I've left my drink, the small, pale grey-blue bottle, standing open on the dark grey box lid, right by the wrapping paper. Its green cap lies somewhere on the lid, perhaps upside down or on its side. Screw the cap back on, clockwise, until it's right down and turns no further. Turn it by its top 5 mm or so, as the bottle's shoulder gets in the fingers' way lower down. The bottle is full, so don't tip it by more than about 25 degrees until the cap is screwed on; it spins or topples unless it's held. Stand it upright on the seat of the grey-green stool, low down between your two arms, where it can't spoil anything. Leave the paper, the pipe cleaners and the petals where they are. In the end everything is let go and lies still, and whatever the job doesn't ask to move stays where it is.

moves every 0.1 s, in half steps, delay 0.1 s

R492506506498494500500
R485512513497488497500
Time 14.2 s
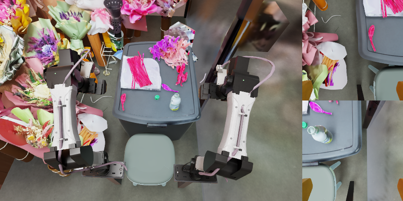C557 R569653353502589546600501494094 L433652363503587549600501493094

R467526527493474494493
R454536539492462490493
R446544545491454488490
R446546545489450487493
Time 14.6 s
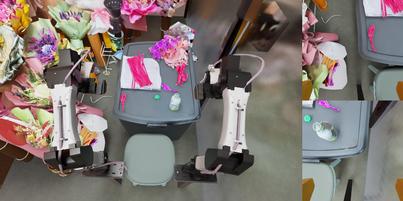C557 R563658357497591542600500507089 L433652363503587549600501493094

R446544545491450488490
R446542547491448488492
R444542547491448486490
R444540549493446486493
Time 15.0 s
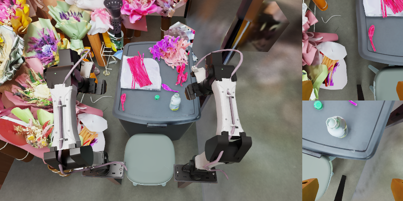C557 R554666364492594533595497532078 L433652363503587549600501493094

R445532553497446487491
R446524557499446487493
R445520561500446490490
R443520561500446490492
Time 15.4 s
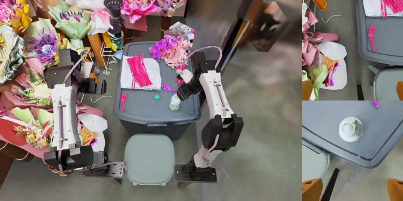C557 R545676371490597521582496557069 L433652363503587549600501493094

R441524558498446489490
R442526554498446489493
R443530552498448491492
R445534553498450491494
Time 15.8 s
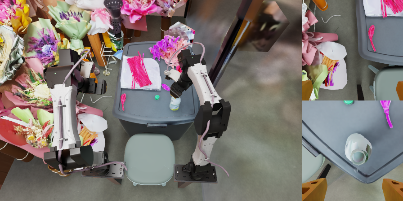C557 R535683380490599513564496577059 L433652363503587549600501493094

R459522542501462494500
R460526540501466494500
R457530543501468496500
R455532543501468496500
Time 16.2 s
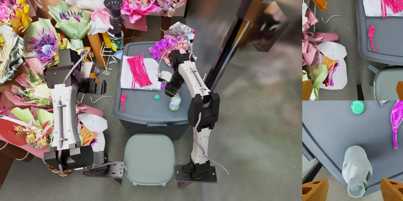C557 R528690386491599508548497587057 L433652363503587549600501493094

R454544539499470496495
R456548541501470496505
R453550544501472496500
R455552543501472496500
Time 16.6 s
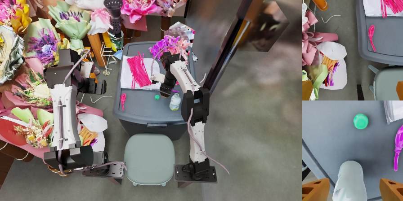C557 R522700391493600503536499593054 L433652363503587549600501493094

R458546540500476498500
R465536535502480499500
R470526530502482499500
R474518525504484501500
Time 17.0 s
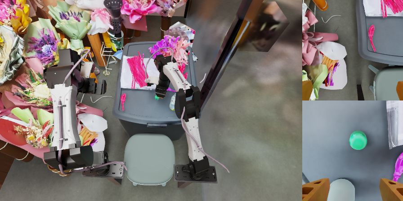C557 R516709396495600500526501597054 L433652363503587549600501493094

R479512522504488501500
R481508518504490501500
R481508518504490501500
R482508516502490500500
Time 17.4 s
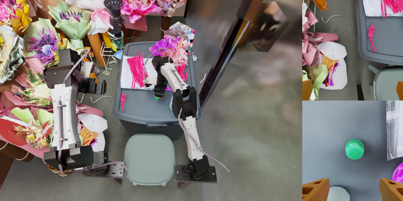C557 R514713399496600500522501598054 L433652363503587549600501493094

R482510514502490500500
R482510514504490501500
R482510514504490501500
R484504515504492501500
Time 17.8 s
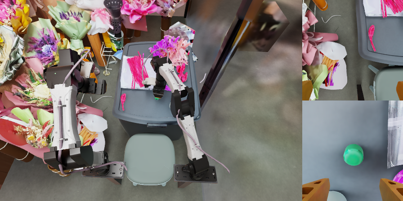C557 R512715400496600498519502598054 L433652363503587549600501493094

R487500511504494501500
R490498508504496501500
R490496508504496501500
R490496508504496501500
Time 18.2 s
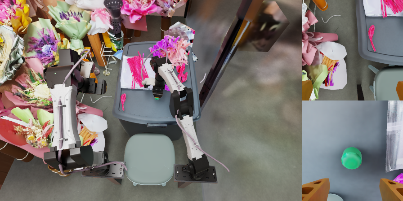C557 R512716400497600498518502598054 L433652363503587549600501493094

R490496508503496503500
R493498504
R496500501
hold
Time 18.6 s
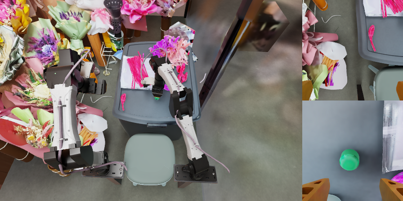C557 R511715401496600500517501599054 L433652363503587549600501493094

hold
hold
R497510497
R496520493
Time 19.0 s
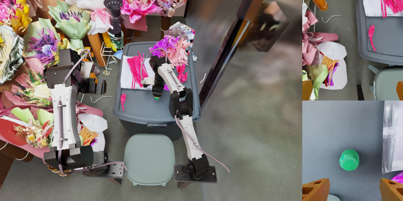C557 R511715401496600500516500599054 L433652363503587549600501493094

R493534484
R495530478
R495510485
R498494491
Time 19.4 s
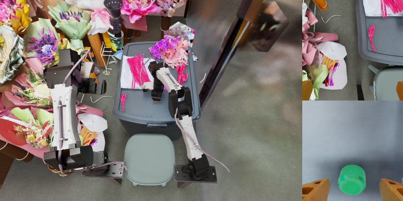C557 R510727400498600496515504599054 L433652363503587549600501493094

R500476498507502504500
R500478500507502504500
R500476498505502503505
R500476498
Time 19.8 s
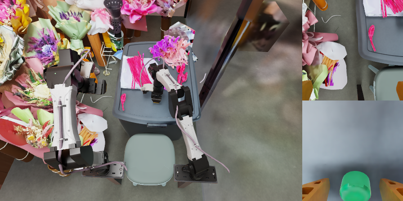C557 R510728399497600497515503599054 L433652363503587549600501493094

R500476498503502503504
R501478496
R501478496503502503490
R501478496503502503494
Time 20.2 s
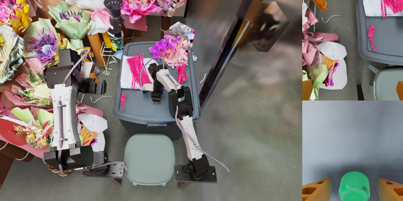C557 R510728399497600498515503599048 L433652363503587549600501493094

R501478496503502503495
R500480500
R497482503503502503491 L516510502505504497500
R499488504502502500491 L534520504507510496500
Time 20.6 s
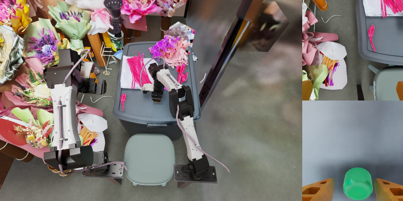C557 R510727398496600499515502599042 L433653363503587549600501493094

R500488502500502500483 L556532505514514491500
R499480504502502500483 L573532503519518488500
R499470506502502500483 L581532498520520484500
R498470510504502501483 L561522496513514487500
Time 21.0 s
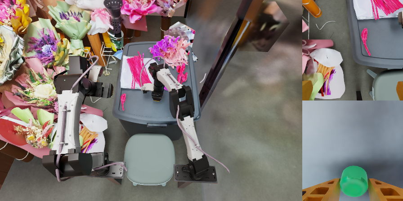C557 R510725398497600498515503599029 L440659365509584554599500484094

R499454514508500502491 L560524498514514485500
R502442509508498502491 L567528503518516486500
R506426510510496500491 L580536500518520484500
R503432515512496501490 L563524496511514486500
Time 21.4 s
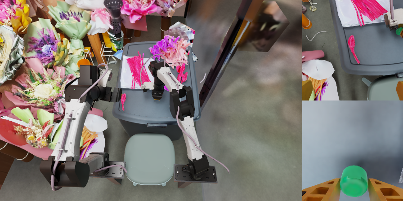C557 R510720397497600497515503599029 L450665366518578560597497475094

R511428515516490502490 L561526496509514486500
R521428509516486500490 L567526501516516483500
R530420503517480498490 L579536498516520483500
R531440499513484495490 L559528493509516486500
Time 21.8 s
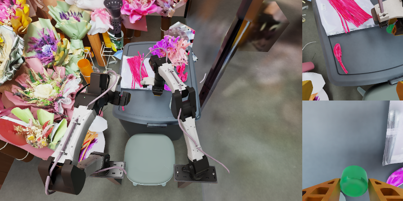C557 R510709399494600505511496599029 L461672368528571565594495465094

R540448497512484493490 L559528493511516486500
R546454494511484490490 L566526499516518485500
R550446495512482491490 L577536497516520485500
R543454500510486492490 L557528495509516488500
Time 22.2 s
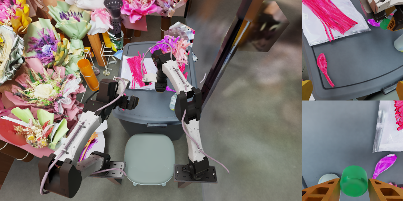C557 R513698397493599512503488599029 L471678369538563567589493456094

R544454496510484492490 L557532495509516488500
R547456490509482490490 L566536499511518486500
R552450487511480490490 L577550497511522486500
R545462490508486492490 L557544493504516491500
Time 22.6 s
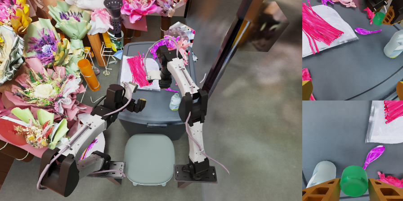C557 R517688396492598519495481598029 L482682370548553570584493447094

R549468483504484491490 L555544492504516491500
R551478473500484490490 L564538498511518488500
R557478468500482490490 L574548499511522488500
R547482476500484490490 L555546492503518495500
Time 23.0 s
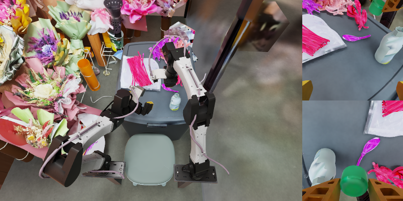C557 R523681393492597522488477597029 L492688371557544569579494439094

R548486468498484491490 L556546490504518493500
R553494457494482490490 L565538495511520490500
R564496447492482490490 L575552495511524490500
R550496462496484493490 L554548490505520495500
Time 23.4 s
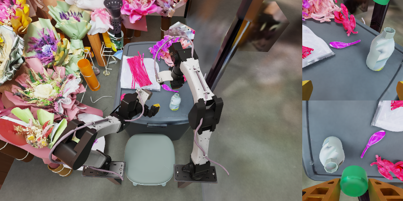C557 R530677387493597522480477595029 L502694373565536567573495431094

R544498461495484495490 L552544489505520495500
R542506459491484494490 L553532492510520492500
R542510459489484493490 L558536491510520494500
R539506464491486494490 L549534491507518497500
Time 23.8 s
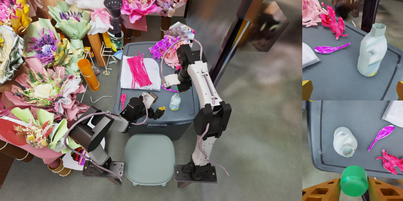C557 R537674380494598520474479594029 L510701373572530562566495425094

R532508470493486496490 L543520493509516496500
R525508479493490496490 L535504498509512496500
R523510483493492496490 L534496502509512496500
R520512484492494498490 L534490504512512494500
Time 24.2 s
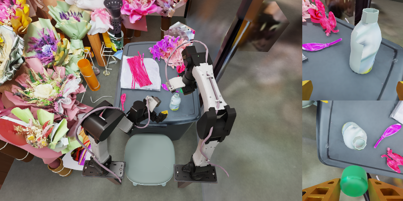C557 R541673375494598519468480593029 L515708372576529559563495422094

R520512484492494498490 L534490504512512494500
R520510484492494498490 L531494501511510496500
R518510484493494496490 L531494501511510496500
R518510484493494496490 L530492503512510494500
